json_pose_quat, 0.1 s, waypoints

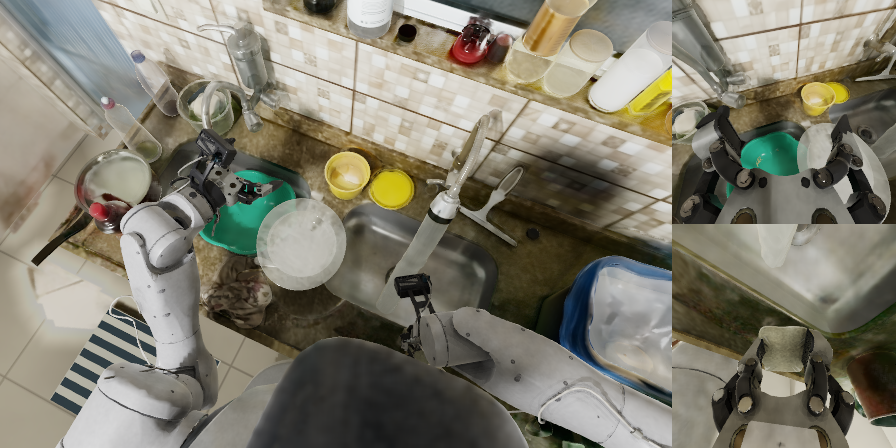R 288 -105 57, 5 5 -100, 54 -84 -2, 54. L 458 340 213, 93 -27 -26, -28 -96 -3, 121. Camera 175 41 872, 32 14 -94, 41 -91 0
{"right": {"position": [0.288, -0.105, 0.057], "rotation": [0.017, -0.958, -0.284, -0.032], "gripper": 0.054}, "left": {"position": [0.458, 0.340, 0.213], "rotation": [0.074, 0.783, -0.124, 0.605], "gripper": 0.121}}

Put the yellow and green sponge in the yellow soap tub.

{"right": {"position": [0.323, -0.067, 0.069], "rotation": [0.020, -0.958, -0.282, -0.038], "gripper": 0.013}}
